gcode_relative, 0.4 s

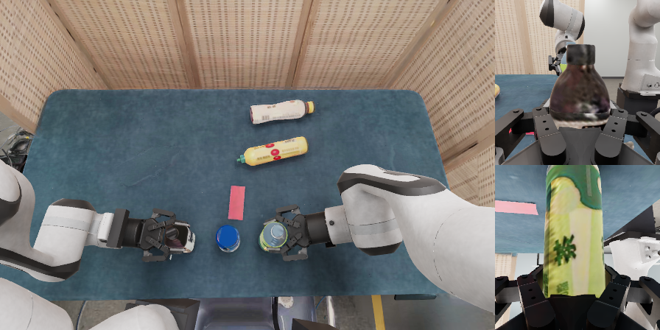R 288 -20 124, -24 88 -41, -96 -26 1, 56. L 248 206 124, 7 -100 1, -100 -7 0, 54. Camera 170 36 888, 37 4 -93, 16 -99 2

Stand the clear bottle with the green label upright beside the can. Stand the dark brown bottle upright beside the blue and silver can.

T1 G91 G1 X-0.2 Y-0.7 Z-0.2 A0.0 B0.0 C0.0 S15.8
T2 G91 G1 X0.3 Y0.2 Z0.1 A0.1 B0.1 C0.1 S14.3
